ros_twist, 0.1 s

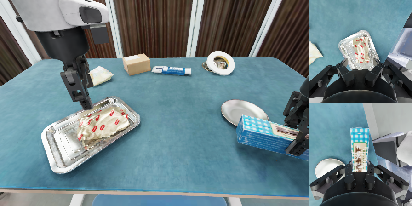R 265 -303 70, -11 3 -99, -94 32 12, 41. L 344 158 127, 1 1 -100, -94 -35 -1, 85. Camera 82 -22 335, 75 5 -66, 4 -100 -3

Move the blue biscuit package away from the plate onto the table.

right_twist: {linear: {x: -0.014, y: 0.001, z: -0.040}, angular: {x: 0.00, y: 0.03, z: 0.01}}
right_gripper: {position: 0.041}
left_twist: {linear: {x: 0.004, y: -0.029, z: -0.053}, angular: {x: 0.00, y: 0.00, z: 0.09}}
left_gripper: {position: 0.085}
